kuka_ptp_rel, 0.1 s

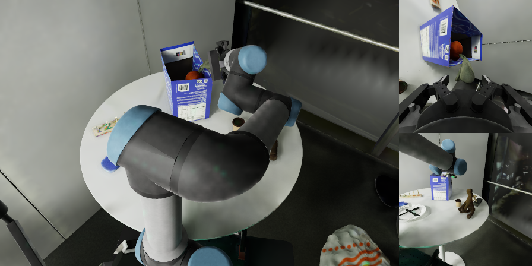R joints -199 -85 108 -158 -54 -121, 665 71 282, 72 39 -57, 51 27 82, 85. Camera -202 -4 870, 66 11 -75, 17 -99 0

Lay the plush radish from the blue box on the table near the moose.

PTP_REL {A1 0.30, A2 0.56, A3 -0.27, A4 -0.45, A5 -0.21, A6 0.29}
